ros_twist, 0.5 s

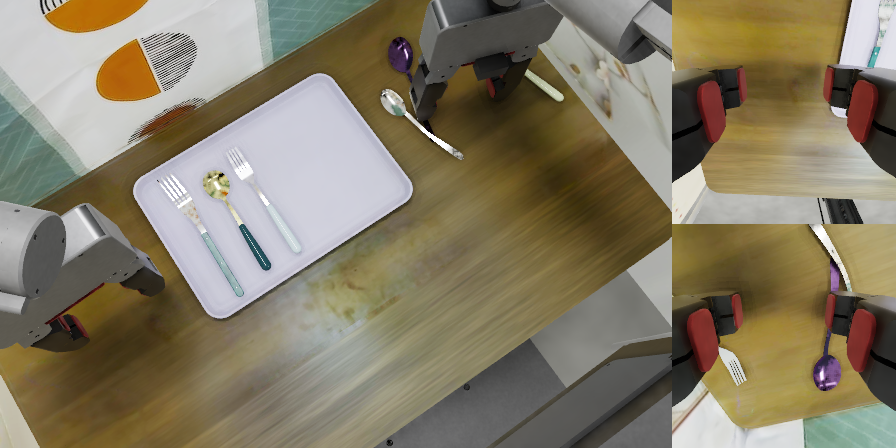R 496 -306 24, 1 0 -100, 33 94 0, 106. L 493 318 108, 0 0 -100, 0 -100 0, 106. Camera 222 128 1032, 20 -14 -97, -56 -83 0

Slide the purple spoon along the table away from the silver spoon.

right_twist: {linear: {x: -0.008, y: -0.030, z: -0.001}, angular: {x: 0.00, y: 0.00, z: 0.00}}
right_gripper: {position: 0.106}
left_twist: {linear: {x: 0.000, y: 0.000, z: 0.000}, angular: {x: 0.00, y: 0.00, z: 0.00}}
left_gripper: {position: 0.106}
